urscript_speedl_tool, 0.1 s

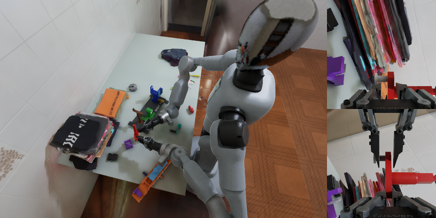R -173 899 439, -81 -12 -57, -7 -95 30, 10. L -164 886 390, -86 21 47, -7 -95 30, 23. Camera 1041, 0 82 57, 100 0 0

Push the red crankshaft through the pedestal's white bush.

speedl(in_tool([0.010, -0.008, 0.002, 0.00, 0.00, 0.00]), a=5) # right
rq_move(255) # right
speedl(in_tool([0.004, 0.015, -0.098, -0.04, 0.01, 0.01]), a=5) # left
rq_move(195) # left
